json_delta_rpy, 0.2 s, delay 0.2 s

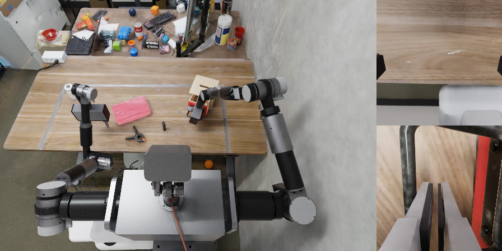R 571 -93 40, 23 11 -97, 93 -33 18, 3. L 462 420 117, -2 0 -100, 1 -100 0, 82. Camera -147 -41 1166, 50 -1 -86, 0 -100 1

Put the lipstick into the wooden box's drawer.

{"right": {"position": {"x": -4.8, "y": 3.4, "z": 10.5}, "rotation": {"roll": -0.1, "pitch": 0.1, "yaw": 0.0}}}
